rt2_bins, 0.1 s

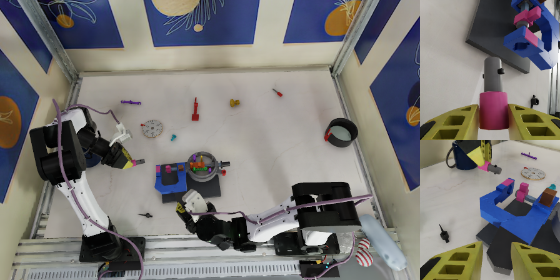R 113 77 116, 68 66 -32, 70 -72 1, 22. L 270 266 82, -25 -74 -62, -75 -27 61, 21. Camera -175 -7 977, 51 0 -86, -3 -100 -1

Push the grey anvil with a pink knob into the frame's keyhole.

0 128 128 128 128 128 128 197 127 127 124 127 129 125 255
